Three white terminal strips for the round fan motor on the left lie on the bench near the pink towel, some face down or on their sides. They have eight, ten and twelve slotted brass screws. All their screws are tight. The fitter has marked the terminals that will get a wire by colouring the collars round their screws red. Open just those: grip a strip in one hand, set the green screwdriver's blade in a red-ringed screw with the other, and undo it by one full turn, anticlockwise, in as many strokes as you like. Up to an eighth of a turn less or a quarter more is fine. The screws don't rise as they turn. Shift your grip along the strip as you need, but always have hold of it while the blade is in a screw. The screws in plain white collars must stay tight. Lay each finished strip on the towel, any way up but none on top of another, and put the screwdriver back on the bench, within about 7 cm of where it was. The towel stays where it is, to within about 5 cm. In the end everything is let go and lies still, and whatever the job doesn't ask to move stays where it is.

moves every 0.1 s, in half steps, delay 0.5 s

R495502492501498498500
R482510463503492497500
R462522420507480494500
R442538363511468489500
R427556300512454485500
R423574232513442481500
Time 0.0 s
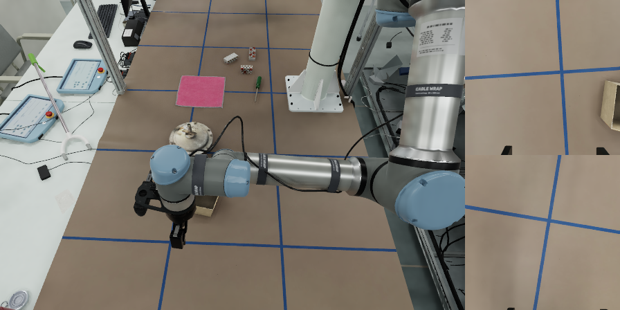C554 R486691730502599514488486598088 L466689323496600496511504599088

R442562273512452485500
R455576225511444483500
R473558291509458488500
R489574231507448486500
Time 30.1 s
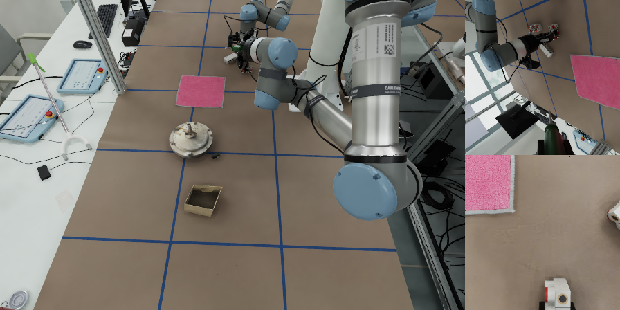C554 R517745574500600500506500600026 L504649477463549579468573440023

R499478504
R499488504
R499494504
hold
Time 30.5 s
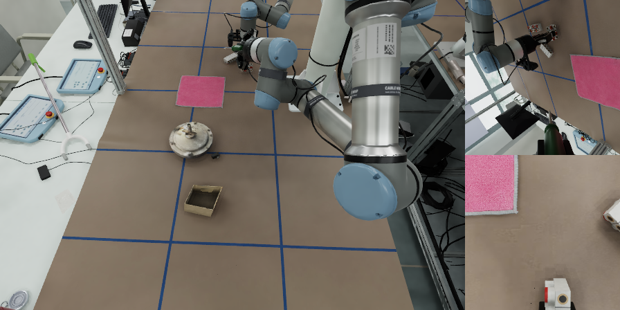C554 R518742574500600500506500600026 L504649477463549579468573440023

hold
hold
hold
hold
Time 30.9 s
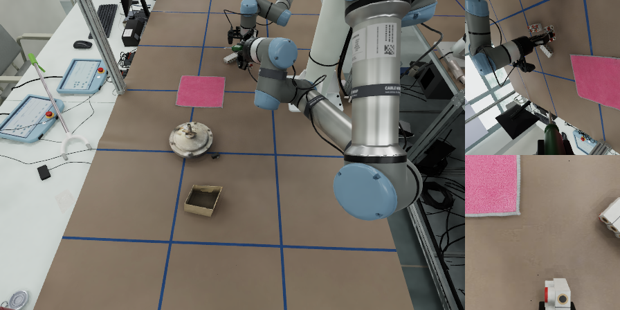C554 R518738574500600500506500600026 L504649477463549579468573440023

hold
R494498487499498504490
R474484454490490515490
R448460404477482532490
R422422343464472551490
R399378289451466569490
R417390322457472559490
R412350301449472568490
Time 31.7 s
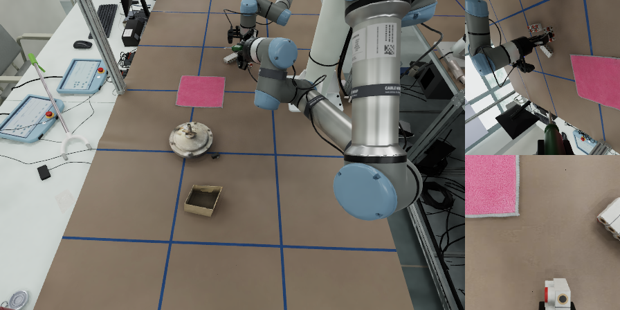C554 R517738574500600500506500600026 L504649477463549579468573440023

R413308292442476576490
R434338334453482562490
R434300332447488568490
R442278346444494569490
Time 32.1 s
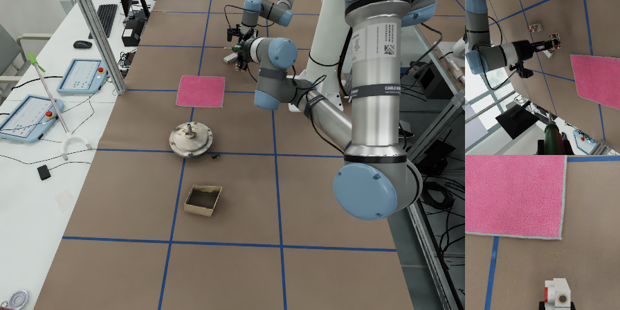C554 R508731558482597486495513599026 L504649477463549579468573440023

R458320384454498553490
R464310397453502553490
R472326421457504546490
R480354439465504536490
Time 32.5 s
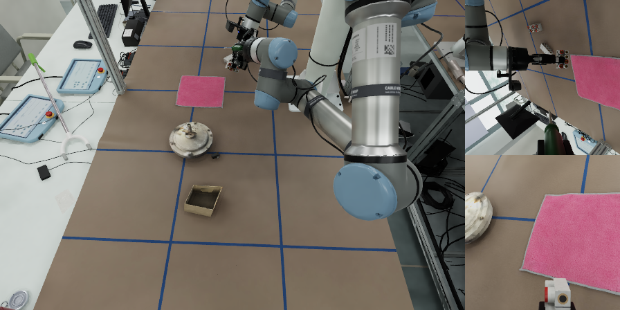C554 R498712535459583463478530593026 L504649477463549579468573440023

R488396459474504524490
R494436476484502515490
R499466487491502507490
R500482494
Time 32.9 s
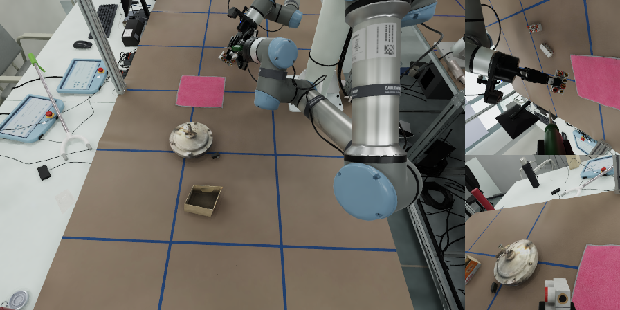C554 R492689520441561447468542585026 L504649477463549579468573440023

R502490494
R501494496
R503496497
hold
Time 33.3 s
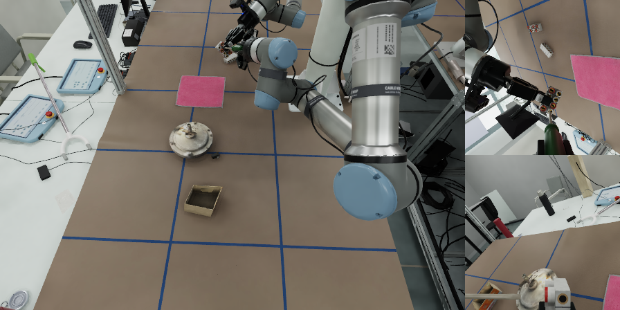C554 R490675514434547442463547580026 L504649477463549579468573440023

hold
hold
hold
hold
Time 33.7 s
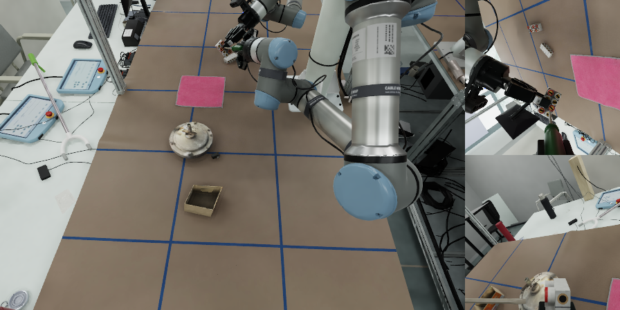C554 R490673514433546442463548580026 L504649477463549579468573440023

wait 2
R499500497 L500500500488516527490
R499496497 L500500500476532553490
R500494496 L500500500470540568490
R500492494 L500500500464548580490
R500490494 L500502500462550584490
R500490494 L500502500460550585490
R500492496 L500502500467542571490
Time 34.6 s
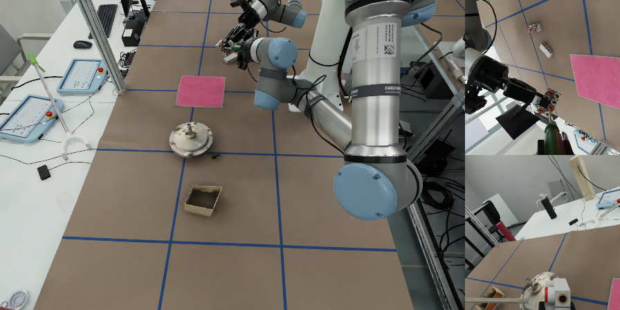C554 R490673513433546441463548580026 L504649477463549579465572440023

R500492496 L500502500468542569490
R500492496 L500502500468542567490
R500492496 L500502500467544571490
R501492496 L500502500468540569490
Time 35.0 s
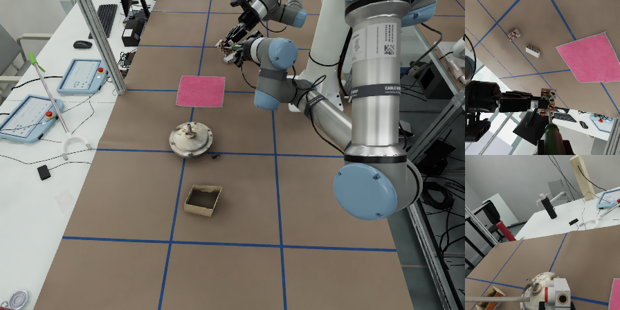C554 R490672513433546442463548580026 L504649477463548579435547441023

R501492496 L498500499466544573490
R501492496 L498500499462546578490
R500492494 L500502500461550582490
R500494496 L500502500468542569490
